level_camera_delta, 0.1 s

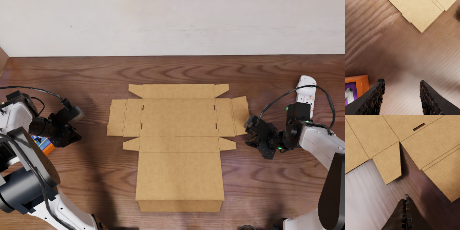R 258 763 324, -51 82 28, 51 2 86, 0. L -345 742 349, 35 90 24, 69 -7 -72, 39. Camera 818, -1 87 50, 100 1 0

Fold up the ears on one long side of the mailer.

R500500500500500500500 L544486495511511493499
